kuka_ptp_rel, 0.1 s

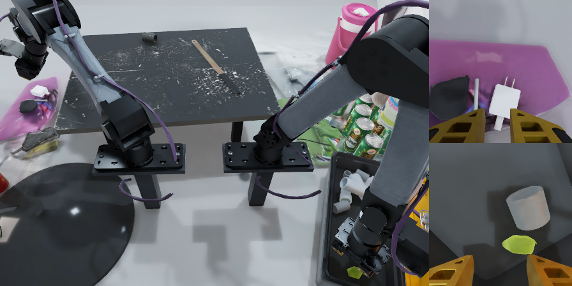R joints -142 116 39 -6 -5 -90, -209 -331 106, -4 -14 -99, -78 -62 12, 37. L joints 41 152 113 -18 -21 -39, 417 594 153, 15 60 -79, 99 -9 11, 15. Camera -417 1 770, 64 -4 -77, -4 -100 2

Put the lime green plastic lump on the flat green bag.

R: PTP_REL {A1 -0.07, A2 -0.18, A3 -0.37, A4 1.11, A5 0.20, A6 -3.89}
R: GRIP(44.6)
L: GRIP(14.3)
